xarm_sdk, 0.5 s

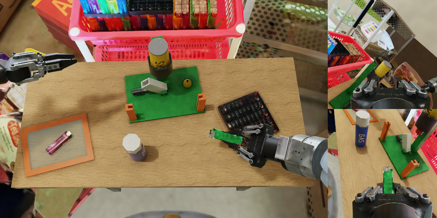R 325 -151 631, 38 54 -75, 92 -30 25, 21. L 452 186 805, 30 -93 -23, -68 -38 62, 33. Camera 136 -29 1364, 34 4 -94, -1 -100 -4
right.set_servo_cartesian([325.3, -150.6, 630.9, 161.8, -37.8, 83.6])
right.set_gripper_position(170)
left.set_servo_cartesian([451.6, 186.2, 804.6, 110.2, -48.4, 2.7])
left.set_gripper_position(271)

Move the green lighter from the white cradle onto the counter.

right.set_servo_cartesian([301.6, -207.1, 601.4, 170.2, -35.8, 72.7])
right.set_gripper_position(0)
left.set_servo_cartesian([450.9, 193.1, 804.5, 110.6, -48.2, 2.8])
left.set_gripper_position(278)
